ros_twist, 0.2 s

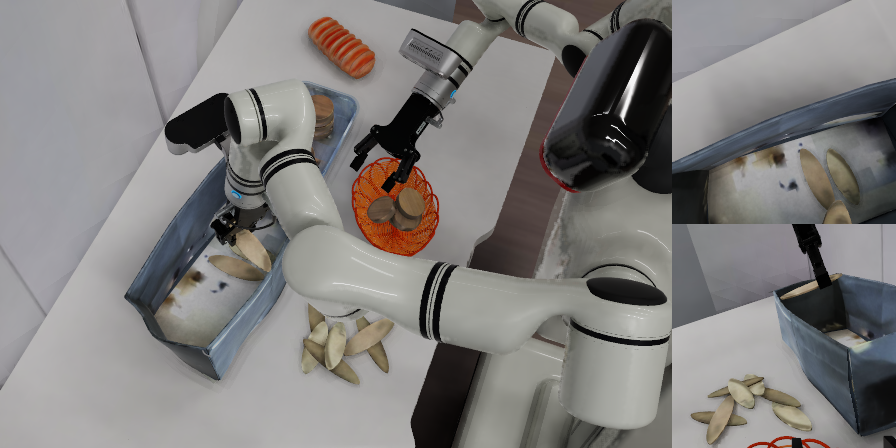R 347 -136 103, 28 86 -43, 90 -38 -19, 61. L 467 73 174, 21 -5 -98, -44 -90 -5, 27. Camera 98 595 1227, 20 -47 -86, -92 -39 0

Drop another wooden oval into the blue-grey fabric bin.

right_twist: {linear: {x: 0.000, y: 0.000, z: 0.000}, angular: {x: 0.00, y: 0.00, z: 0.00}}
right_gripper: {position: 0.061}
left_twist: {linear: {x: 0.148, y: 0.053, z: -0.020}, angular: {x: 0.05, y: -0.19, z: -0.47}}
left_gripper: {position: 0.022}
